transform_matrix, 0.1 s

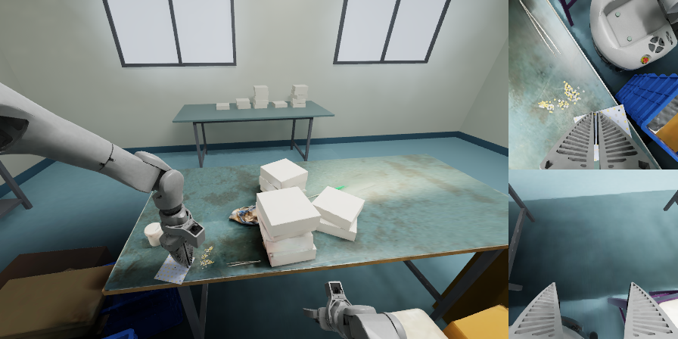R 438 -224 -193, 50 1 -87, 1 -100 0, 119. L 485 255 31, 0 0 -100, -88 47 0, 4. Base. Camera 44 27 655, 86 0 -50, -1 -100 0
right matrix: 0.867 0.007 0.498 0.438 0.004 -1.000 0.007 -0.224 0.498 -0.004 -0.867 -0.193; gripper: 0.119
left matrix: -0.474 -0.881 0.000 0.485 -0.881 0.474 -0.004 0.255 0.003 -0.002 -1.000 0.031; gripper: 0.004
base: 0.000 0.000 0.000

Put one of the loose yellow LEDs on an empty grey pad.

right matrix: 0.868 0.007 0.497 0.438 0.004 -1.000 0.007 -0.224 0.497 -0.004 -0.868 -0.193
left matrix: -0.525 -0.851 0.003 0.491 -0.851 0.525 -0.005 0.249 0.002 -0.005 -1.000 0.031
